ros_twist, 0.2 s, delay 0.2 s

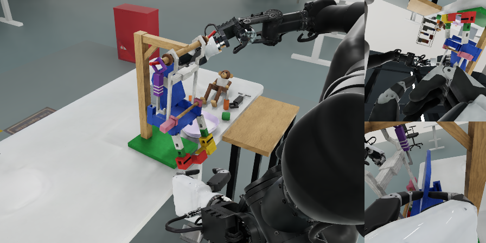R 503 -23 256, -10 95 -30, 98 4 -20, 7, tips -4 116 200, -6 147 204, -16 119 142, -33 122 143, -50 129 144. L 242 251 209, 28 -96 -5, 91 28 -30, 29, tips 40 106 199, 44 159 203, 41 120 137, 59 124 134, 77 131 132. Camera -9 727 686, 46 -70 -55, -83 -55 1

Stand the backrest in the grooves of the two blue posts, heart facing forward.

right_twist: {linear: {x: 0.009, y: -0.006, z: 0.021}, angular: {x: -0.04, y: -0.61, z: -0.03}}
right_gripper: {position: 0.000}
right_thumb: {thumb_x: 0.000, thumb_y: 0.000, thumb_z: 0.000}
right_index: {index_x: 0.000, index_y: 0.000, index_z: 0.000}
right_middle: {middle_x: 0.000, middle_y: 0.000, middle_z: 0.000}
right_ring: {ring_x: 0.000, ring_y: 0.000, ring_z: 0.000}
right_little: {little_x: 0.000, little_y: 0.000, little_z: 0.000}
left_twist: {linear: {x: 0.000, y: 0.000, z: 0.000}, angular: {x: 0.00, y: 0.00, z: 0.00}}
left_gripper: {position: 0.036}
left_thumb: {thumb_x: 0.000, thumb_y: 0.000, thumb_z: 0.000}
left_index: {index_x: 0.000, index_y: 0.000, index_z: 0.000}
left_middle: {middle_x: 0.000, middle_y: 0.000, middle_z: 0.000}
left_ring: {ring_x: 0.000, ring_y: 0.000, ring_z: 0.000}
left_little: {little_x: 0.000, little_y: 0.000, little_z: 0.000}
